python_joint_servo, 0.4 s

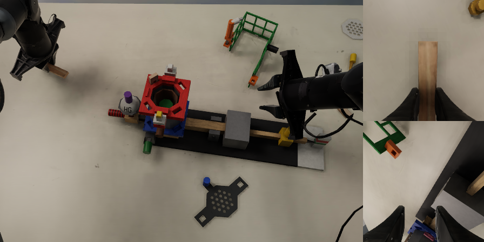R joints 9 90 -47 48 32 48, 336 -162 126, 40 44 -81, -87 -10 -49, 33. L joints 2 129 -103 6 62 -62, 473 333 56, 12 11 -99, 88 -47 5, 17. Camera -4 23 705, 44 -2 -90, -1 -100 1
right.servo_j([0.150, 1.566, -0.812, 0.841, 0.561, 0.835])
right.gripper.move(0.033)
left.servo_j([0.032, 2.246, -1.797, 0.099, 1.074, -1.089])
left.gripper.move(0.017)

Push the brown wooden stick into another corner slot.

right.servo_j([0.242, 1.657, -0.846, 0.389, 0.029, 0.811])
right.gripper.move(0.032)
left.servo_j([-0.063, 2.348, -2.019, -0.175, 1.112, -1.301])
left.gripper.move(0.000)
